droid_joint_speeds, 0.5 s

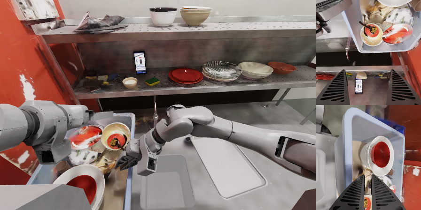R joints -33 -38 -68 -123 -38 22 57, 147 184 321, -6 67 -74, -8 74 67, 18. L joints 118 52 -64 -168 44 -45 -71, 240 261 529, 78 -3 -62, 1 100 -3, 119. Base. Head 0 39. Camera -105 24 852, 78 0 -63, 0 -100 0

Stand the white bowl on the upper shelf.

[-0.16, 0.27, -0.17, 0.06, -0.29, -0.09, 0.00, 0.85, 0.00, 0.00, 0.00, 0.00, 0.00, 0.00, 0.00, 0.00, 0.000, 0.000, 0.000, 0.00, 0.00]
